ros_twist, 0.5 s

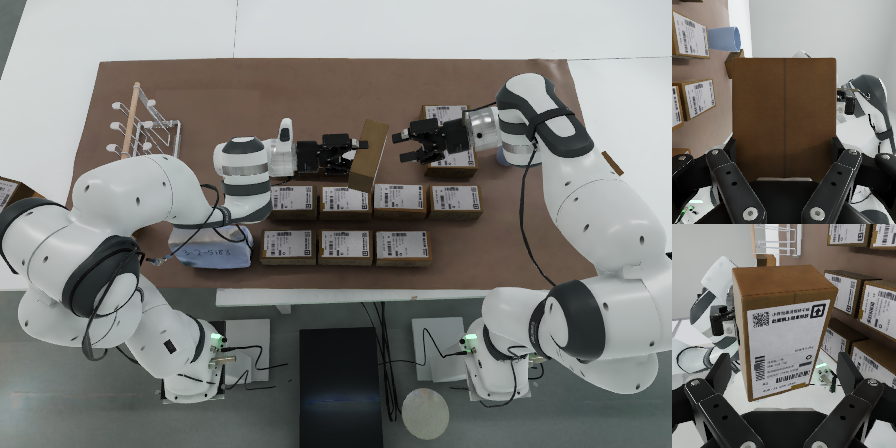R 386 -124 280, -5 95 -31, 0 -31 -95, 88. L 381 -55 267, 3 -100 -2, 0 -2 100, 79. Camera -140 10 1135, 37 1 -93, -1 -100 -1

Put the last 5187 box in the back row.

right_twist: {linear: {x: 0.000, y: 0.001, z: 0.001}, angular: {x: 0.00, y: 0.00, z: 0.00}}
right_gripper: {position: 0.088}
left_twist: {linear: {x: 0.000, y: 0.001, z: 0.000}, angular: {x: -0.01, y: 0.00, z: 0.00}}
left_gripper: {position: 0.039}
